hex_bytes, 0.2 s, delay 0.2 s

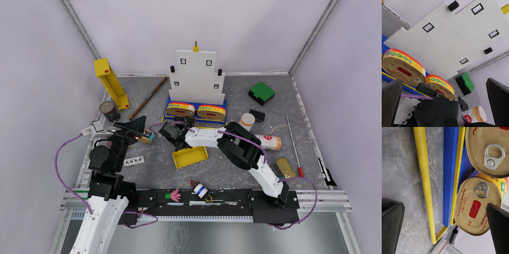R -17 814 463, 11 60 79, 5 -80 60, 83. L -224 587 355, 14 -7 99, 60 -79 -14, 84. Camera 857, -3 87 49, 100 3 0

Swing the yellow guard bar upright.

7FA7FB805800800800000800800800800800800007
